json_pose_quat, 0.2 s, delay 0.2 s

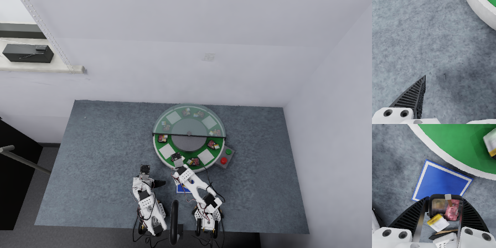R 120 -12 57, 0 -4 -100, 37 -93 4, 41. L 126 173 40, 56 27 -78, 9 -96 -27, 113. Camera -82 -7 974, 46 0 -89, 4 -100 2
{"right": {"position": [0.120, -0.012, 0.057], "rotation": [0.020, 0.981, 0.191, -0.003], "gripper": 0.041}, "left": {"position": [0.126, 0.173, 0.040], "rotation": [0.146, -0.943, 0.000, -0.298], "gripper": 0.113}}

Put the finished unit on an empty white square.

{"right": {"position": [0.122, -0.011, 0.060], "rotation": [0.017, 0.982, 0.190, 0.001], "gripper": 0.029}, "left": {"rotation": [0.145, -0.944, 0.000, -0.298]}}
